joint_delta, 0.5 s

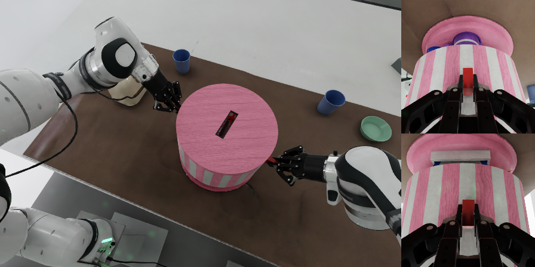R joints 11 -14 3 -142 65 127 70, 444 -139 176, 8 75 -66, -99 13 2, 16. L joints 1 -3 -10 -120 -39 110 -70, 509 221 191, -8 -58 -81, 99 -15 0, 16. Camera 151 -4 859, 40 16 -90, 36 -93 -1

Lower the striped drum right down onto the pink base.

R507537499509545520448485 L501501500462494537516485
